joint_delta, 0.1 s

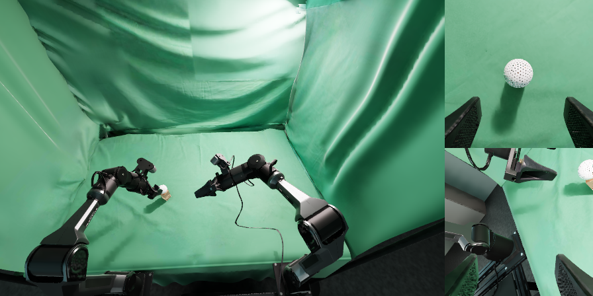R joints 25 94 -69 71 68 -49, 240 22 253, -16 89 -43, 61 -26 -75, 65. L joints -7 83 -61 -13 51 37, 322 234 159, 36 -28 -89, -58 -82 2, 74. Camera -109 -34 896, 65 -3 -76, -6 -100 -1

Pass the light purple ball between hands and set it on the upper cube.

R500500500500500500501 L506488494509513496501
